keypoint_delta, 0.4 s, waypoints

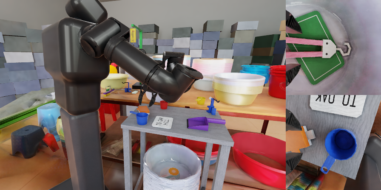R 15 279 780, -23 94 24, -97 -24 3, 44. L 138 286 1140, 44 89 13, 26 1 -96, 60. Camera 360, 0 28 96, 100 0 0

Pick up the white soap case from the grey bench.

R484512489538489517545519491 L500500500501500496499500504
